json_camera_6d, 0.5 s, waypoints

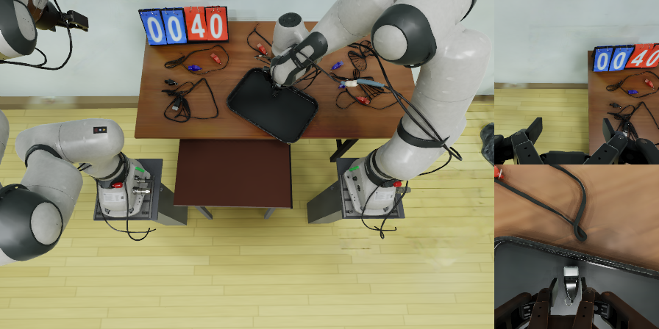R 127 -333 1168, 0 30 95, 94 32 -10, 37. L -512 -396 800, -3 -19 98, 100 -1 3, 89. Camera 1048, 1 -30 -95
{"right": {"position": [0.127, -0.333, 1.168], "rotation": [0.338, -0.897, 0.285, 0.941, 0.323, -0.097], "gripper": 0.037}, "left": {"position": [-0.512, -0.396, 0.800], "rotation": [0.000, -0.982, -0.187, 1.000, -0.005, 0.026], "gripper": 0.089}}

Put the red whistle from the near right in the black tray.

{"right": {"position": [0.128, -0.344, 1.130], "rotation": [0.337, -0.897, 0.287, 0.941, 0.324, -0.095], "gripper": 0.037}, "left": {"position": [-0.512, -0.396, 0.800], "rotation": [0.000, -0.982, -0.187, 1.000, -0.005, 0.026], "gripper": 0.089}}
